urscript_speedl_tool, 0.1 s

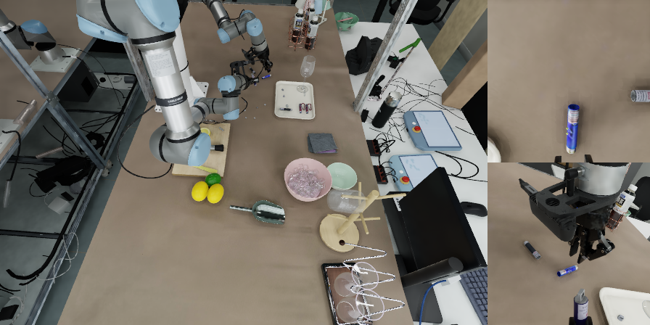R 55 881 1143, 44 51 74, 89 -38 -26, 12. L 148 951 1344, 30 94 17, -50 0 87, 24. Camera 1011, 0 82 57, 100 0 0

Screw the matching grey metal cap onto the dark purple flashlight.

speedl(in_tool([-0.073, 0.053, 0.116, 0.13, -0.43, -0.87]), a=5) # right
rq_move(255) # right
speedl(in_tool([0.000, 0.000, 0.000, 0.00, 0.00, 0.00]), a=5) # left
rq_move(185) # left
